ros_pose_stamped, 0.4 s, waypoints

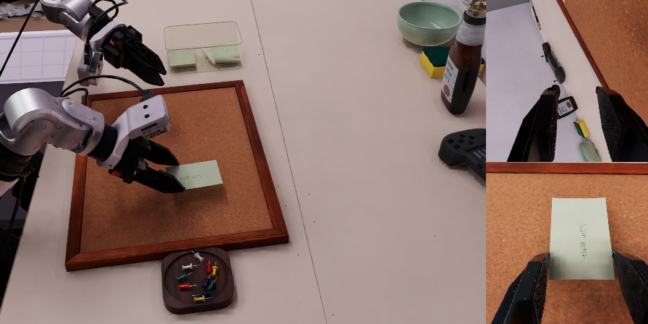R 338 -134 52, 75 13 -65, 15 -99 -3, 50. L 315 44 109, 73 -57 -38, -16 40 -90, 29. Camera 396 -746 592, 5 76 -65, 100 -8 -1
right_pose: {position: {x: 0.3377, y: -0.1336, z: 0.0525}, orientation: {x: -0.906, y: -0.062, z: -0.416, w: 0.044}}
right_gripper: {position: 0.0498}
left_pose: {position: {x: 0.3154, y: 0.0443, z: 0.1090}, orientation: {x: -0.281, y: 0.782, z: -0.469, w: 0.299}}
left_gripper: {position: 0.0286}

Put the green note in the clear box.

right_pose: {position: {x: 0.3387, y: -0.0850, z: 0.0736}, orientation: {x: -0.867, y: -0.165, z: -0.425, w: 0.199}}
right_gripper: {position: 0.0446}
left_pose: {position: {x: 0.3154, y: 0.0444, z: 0.1090}, orientation: {x: -0.280, y: 0.782, z: -0.470, w: 0.299}}
left_gripper: {position: 0.0300}
